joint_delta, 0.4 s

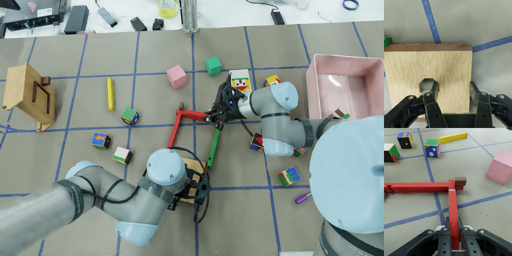R joints 91 -57 118 -168 -48 -67, 567 -49 34, 19 68 -71, 96 -27 0, 15. L joints -119 -103 -131 -35 90 76, 309 49 16, 0 -1 -100, -96 26 0, 56. Camera 177 -20 801, 41 3 -91, -2 -100 -4

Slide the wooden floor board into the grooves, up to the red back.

R500500500500500500485 L505482527490500505460
